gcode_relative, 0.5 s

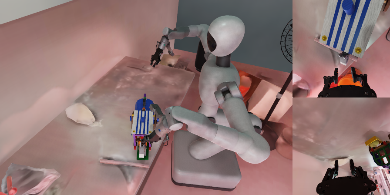R 433 -252 271, 39 32 -86, -63 78 0, 28. L 401 433 230, 43 -14 -89, -85 -40 -34, 33. Camera 349 975 1016, 8 -74 -66, -99 -11 0

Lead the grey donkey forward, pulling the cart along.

T1 G91 G1 X0.0 Y0.0 Z0.0 A0.0 B0.0 C0.0 S28.6
T2 G91 G1 X-6.8 Y6.5 Z1.4 A-0.1 B-2.2 C2.0 S33.5
